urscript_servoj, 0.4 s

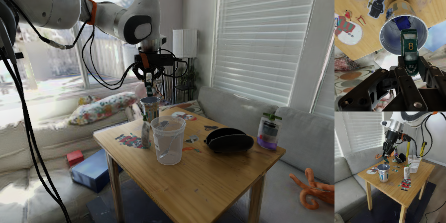R joints 6 7 6 -94 16 117 -49, 645 198 203, 21 32 -92, -84 55 0, 26. Camera 132 -453 413, 64 67 -39, 72 -70 -2
servoj([0.1129, 0.1244, 0.1048, -1.6399, 0.2871, 2.0412, -0.8590])
rq_move(181)

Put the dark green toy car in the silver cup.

servoj([0.1074, 0.1550, 0.1113, -1.6397, 0.3358, 2.0759, -0.9344])
rq_move(255)
